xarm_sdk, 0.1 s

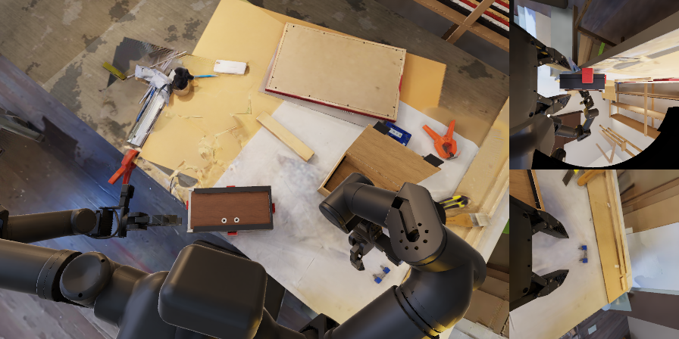R 269 -396 45, -26 -54 -80, -88 48 -3, 80. L 165 226 43, 39 -92 0, 0 0 100, 62. Camera 158 -38 957, 27 9 -96, 36 -93 1
right.set_servo_cartesian([268.9, -396.2, 44.8, -177.9, -36.6, -119.7])
right.set_gripper_position(626)
left.set_servo_cartesian([164.8, 226.1, 43.4, 90.0, -0.2, 22.8])
left.set_gripper_position(491)

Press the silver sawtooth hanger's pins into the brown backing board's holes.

right.set_servo_cartesian([249.0, -447.3, 46.0, -179.9, -44.2, -116.4])
right.set_gripper_position(631)
left.set_gripper_position(488)
